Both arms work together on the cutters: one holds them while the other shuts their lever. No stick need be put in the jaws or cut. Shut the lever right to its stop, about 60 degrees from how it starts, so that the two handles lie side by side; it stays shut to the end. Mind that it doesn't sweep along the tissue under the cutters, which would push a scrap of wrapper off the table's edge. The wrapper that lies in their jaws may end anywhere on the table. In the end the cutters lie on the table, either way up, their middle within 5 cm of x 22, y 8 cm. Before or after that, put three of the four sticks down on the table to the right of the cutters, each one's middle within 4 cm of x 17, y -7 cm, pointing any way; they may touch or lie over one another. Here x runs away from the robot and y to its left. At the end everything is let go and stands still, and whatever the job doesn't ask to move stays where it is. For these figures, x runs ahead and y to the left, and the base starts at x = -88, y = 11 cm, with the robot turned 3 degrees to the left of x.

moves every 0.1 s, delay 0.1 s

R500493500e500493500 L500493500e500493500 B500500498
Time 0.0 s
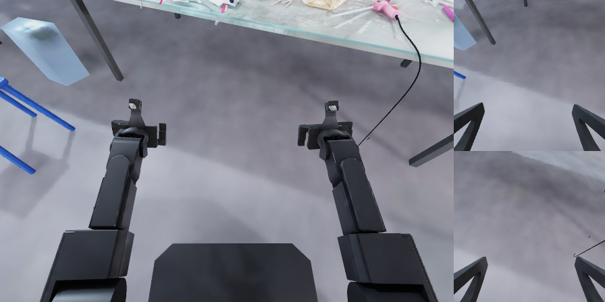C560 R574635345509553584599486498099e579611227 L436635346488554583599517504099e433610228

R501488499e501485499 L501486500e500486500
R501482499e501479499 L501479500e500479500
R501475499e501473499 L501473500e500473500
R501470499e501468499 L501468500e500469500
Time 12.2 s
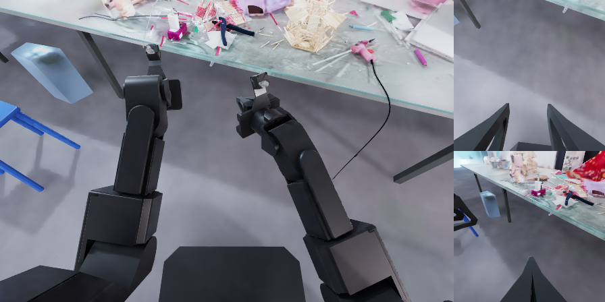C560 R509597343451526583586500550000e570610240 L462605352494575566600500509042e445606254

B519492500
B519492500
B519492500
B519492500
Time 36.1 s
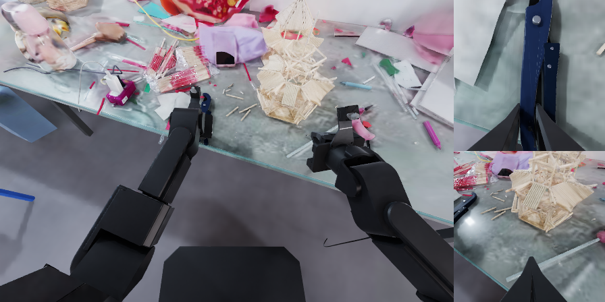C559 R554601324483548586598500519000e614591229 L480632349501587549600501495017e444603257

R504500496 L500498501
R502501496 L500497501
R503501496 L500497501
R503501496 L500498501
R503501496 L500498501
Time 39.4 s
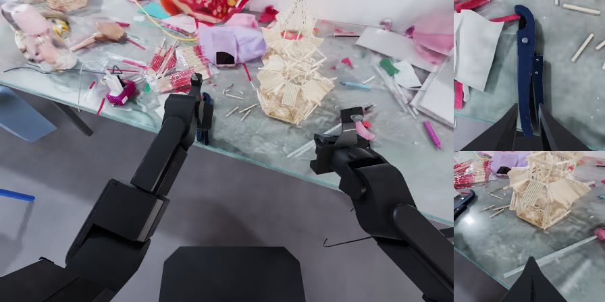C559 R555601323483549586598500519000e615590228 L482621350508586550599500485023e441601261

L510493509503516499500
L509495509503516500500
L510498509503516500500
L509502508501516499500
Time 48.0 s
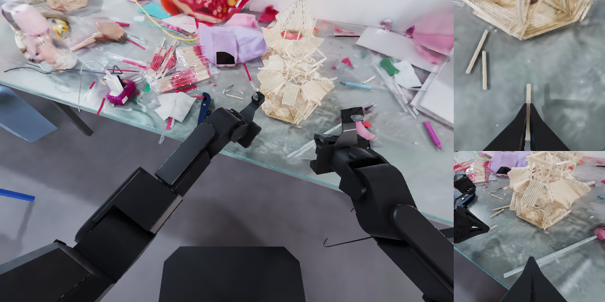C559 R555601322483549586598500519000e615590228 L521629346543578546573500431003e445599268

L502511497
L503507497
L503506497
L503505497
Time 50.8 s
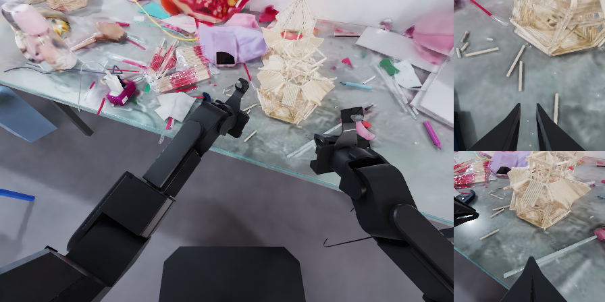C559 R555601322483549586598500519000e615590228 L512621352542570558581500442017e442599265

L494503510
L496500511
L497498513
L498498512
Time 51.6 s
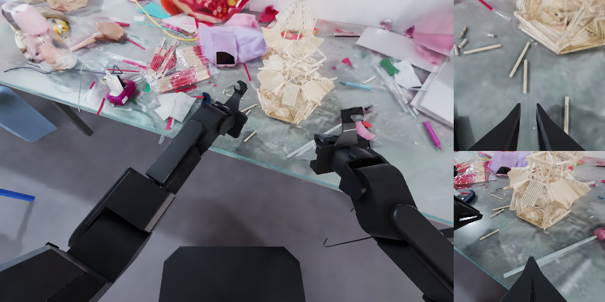C559 R555601322483549586598500519000e615590228 L512625355541571558582500442017e442599266

L498492506
L498492506
L498493505
L498495503
L498497501
L499498501
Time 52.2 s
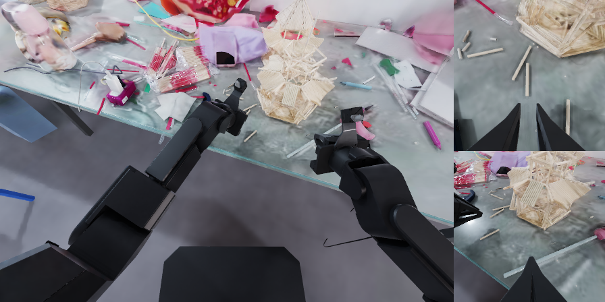C559 R555601322483549586598500519000e615590228 L511624356541570559582501443017e442598267

L499498501
L499498500
L499498500
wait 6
L505508504500499500513
L510516509500499500513
L512521510498500501508
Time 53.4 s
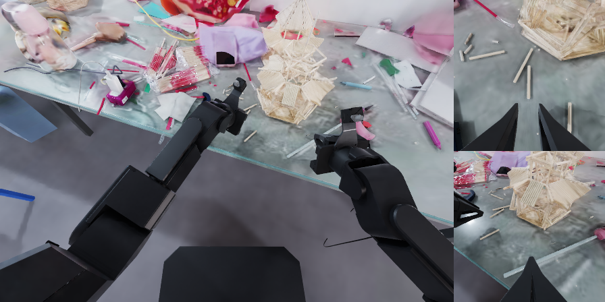C559 R555601322483549586598500519000e615590228 L512625357541569560582500443025e443598268

L512519510
L509514507
L508512504
L508510502
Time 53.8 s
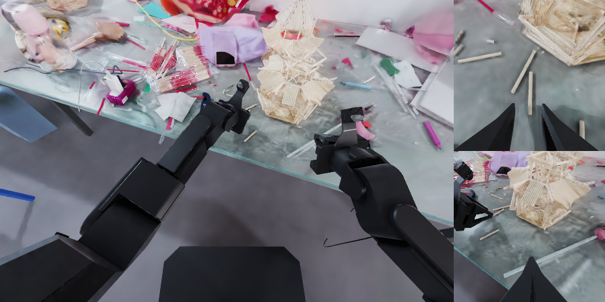C559 R555601322483549586598500519000e615590228 L514630362541569560583499444029e447597271

L507508502
L508506501
L507506501
L507504500
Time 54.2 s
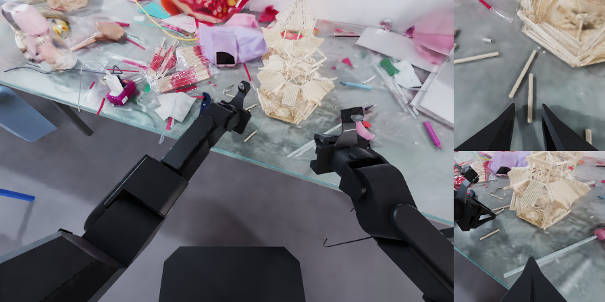C559 R555601322483549586598500519000e615590228 L515632363540569560583499444029e448596273

L505503499
L505502498500501501471
L505502497500501501471
L505502497500501501484
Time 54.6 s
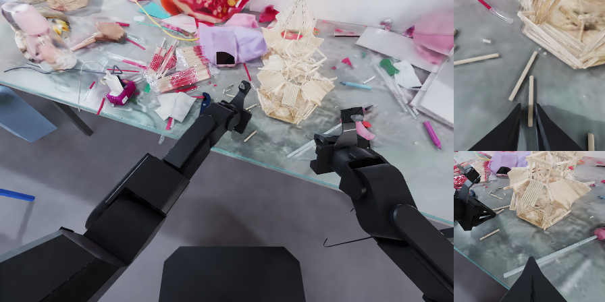C559 R555601322483549586598500519000e615590228 L516633364540569560583500445009e449596273

L505502497
L504502497
L501502498
L500494497
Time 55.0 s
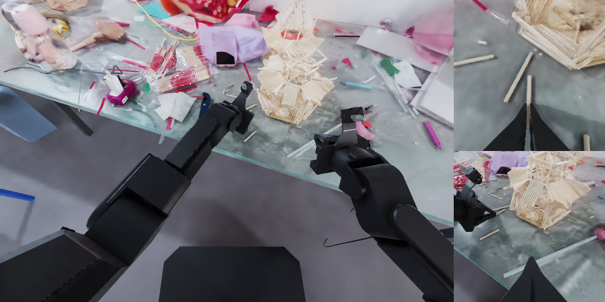C559 R555601322483549586598500519000e615590228 L517633364541569560583500444003e449596273

L501485495
L503475491
L506468487e493501494
L507472483e493502492
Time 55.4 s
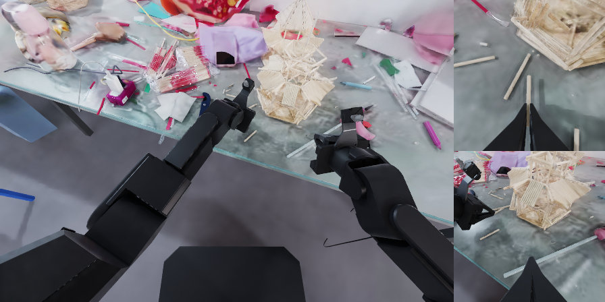C559 R555601322483549586598500519000e615590228 L518629362539571559583500444003e449596273

L506476482502502498498
L501485488
L499491495
L497495499
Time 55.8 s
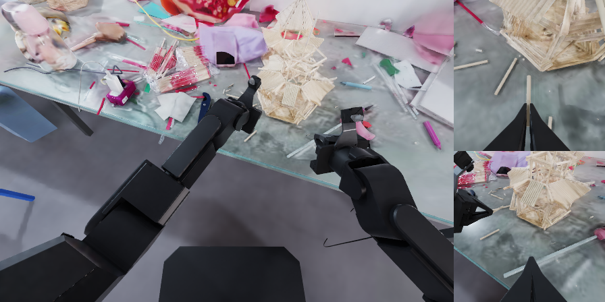C559 R555601322483549586598500519000e615590228 L521623357541570559582500443003e449597271

L497495499
L497495499
L497495499
L498497499
L499498499
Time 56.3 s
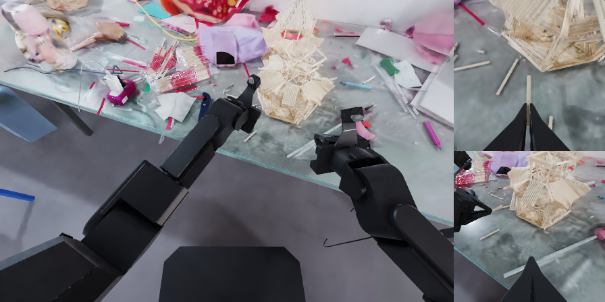C559 R555601322483549586598500519000e615590228 L520622357541569560582501443003e448597271

L500498499
L499498500
hold
hold
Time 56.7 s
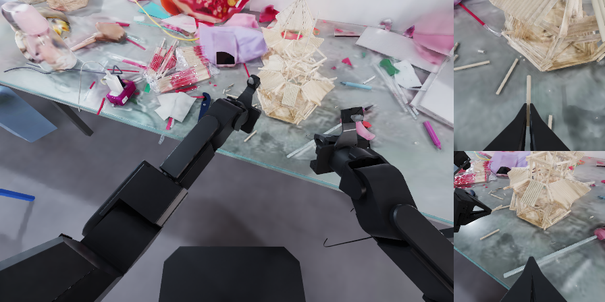C559 R555601322483549586598500519000e615590228 L520622356541569560582500443003e447598270

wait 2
L497500487500505500498
L494501475500510500498
L491502480500507501498
L495506487500505501498
L501507490501506500498
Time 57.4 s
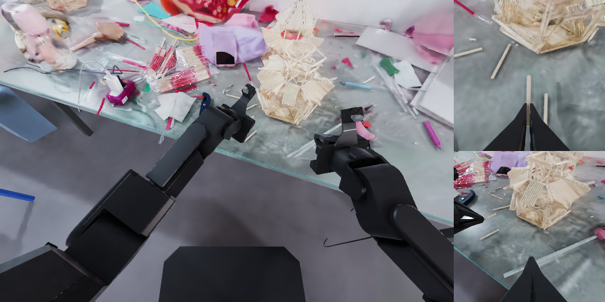C559 R555601322483549586598500519000e615590228 L517624349546570555577500436003e441599266

L501509489501505500498
L496513490499503501498
L498510492499503501498
L500507497
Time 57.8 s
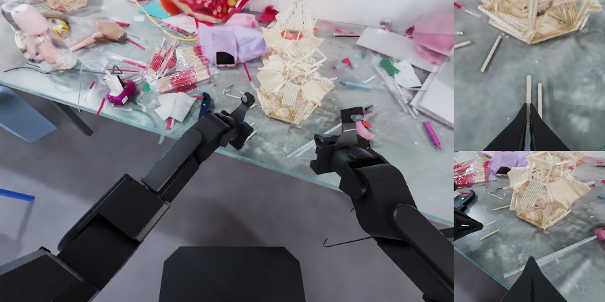C559 R555601322483549586598500519000e615590228 L517627346549569552573500431003e439599264

L500508499
L500511499
L499514498
L499514498
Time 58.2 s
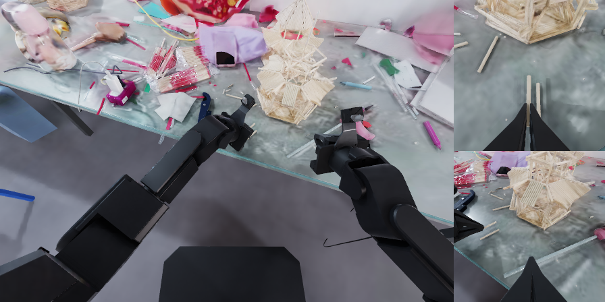C559 R555601322483549586598500519000e615590228 L517628346551568553572500431003e438599264

L499511499
L499508500
L499505500
L500504500
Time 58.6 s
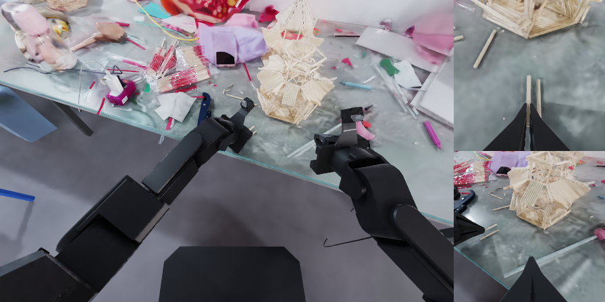C559 R555601322483549586598500519000e615590228 L517630345550569552572500431003e438599264

L500504500
L500504500
L500502500
hold
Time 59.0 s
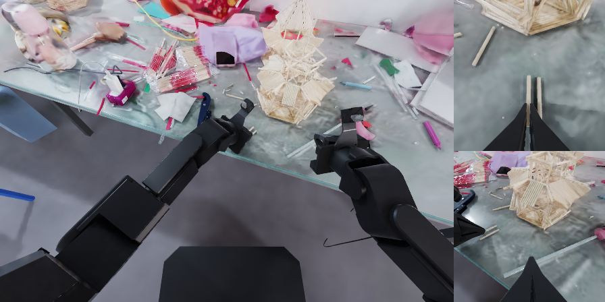C559 R555601322483549586598500519000e615590228 L517632345550570552572500431003e438599264

hold
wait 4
L500499500500500500514
L500499500500500500510
L500499500500500500507
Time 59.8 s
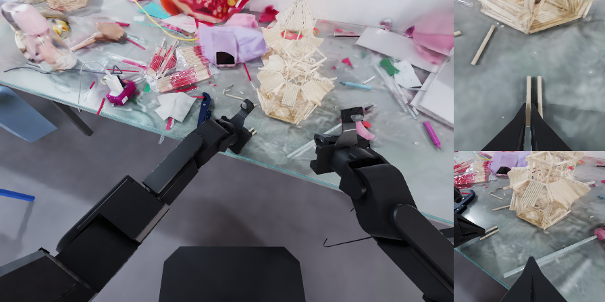C559 R555601322483549586598500519000e615590228 L517632345549570552572500431008e438599264

hold
hold
hold
L499485501500500500518
L498472502500500500518
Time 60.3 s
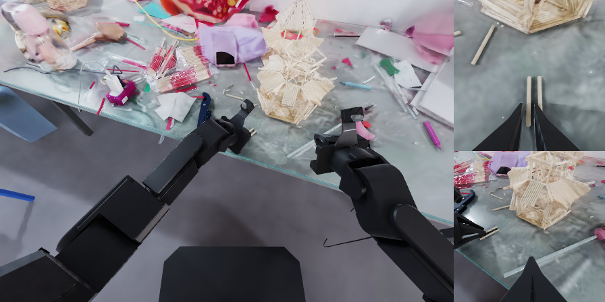C559 R555601322483549586598500519000e615590228 L516632345549571551572500431016e438598265

L491460519502506497511
L480454537503512496500
L463467551504508501500
L464486543502505502500
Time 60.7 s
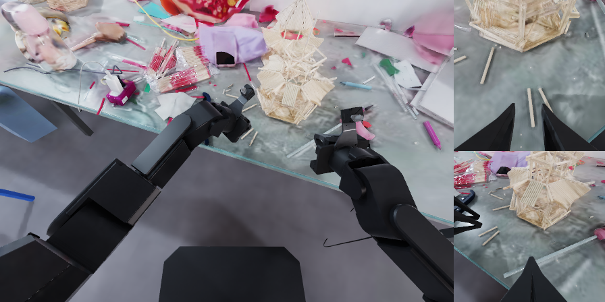C559 R555601322483549586598500519000e615590228 L512618354557569545560502420029e433592273

L478500525498505500500
L482503519498504500500
L485499517
L493499514500500500500
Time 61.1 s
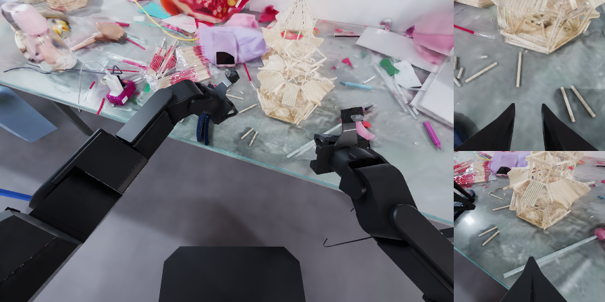C559 R555601322483549586598500519000e615590228 L506619360560569540555500416029e429586280

L502503508
L503505506
L505502506499501500500
L508500506
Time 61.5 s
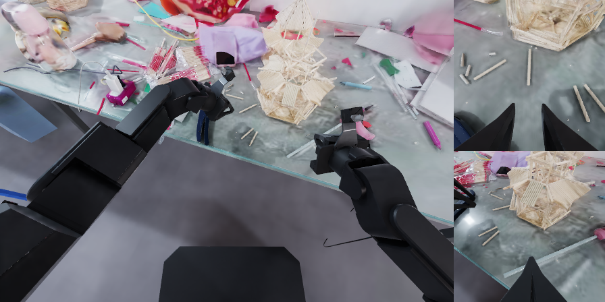C559 R555601322483549586598500519000e615590228 L505622363560570539555500416029e429583283

L507500508
L506501506
L504500504
L504497503
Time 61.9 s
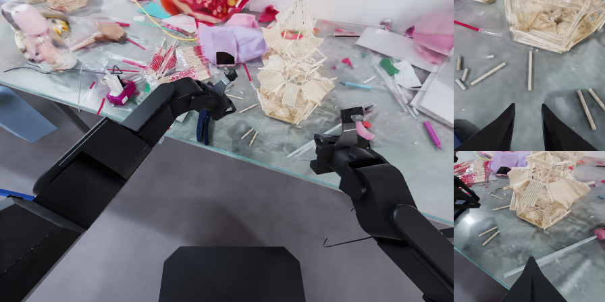C559 R555601322483549586598500519000e615590228 L506624365560570538554499416029e431582285

L503495502
L503495502
L504494502
L503495502
L503495501
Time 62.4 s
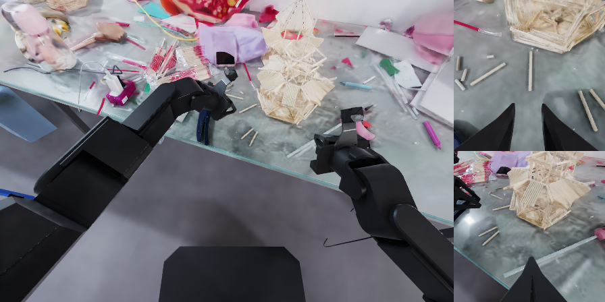C559 R555601322483549586598500519000e615590228 L506623366560570538554499416029e432582286

L501497500
L501498500
L501498500
L501498500
hold
L501498500
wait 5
L506508504501501500500
L513517507
L515522507
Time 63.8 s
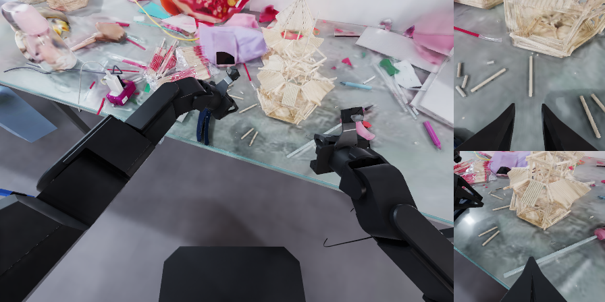C559 R555601322483549586598500519000e615590228 L509624367561568540553501415029e433582287

L512521506
L506516506
L503512505
L502509504
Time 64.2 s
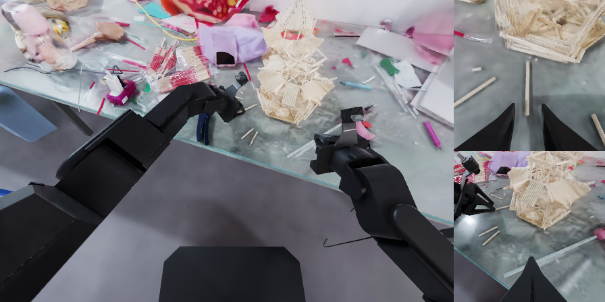C559 R555601322483549586598500519000e615590228 L514631370561569539553501415029e440580291

L502507503
L502506502
L502505502
L500504501
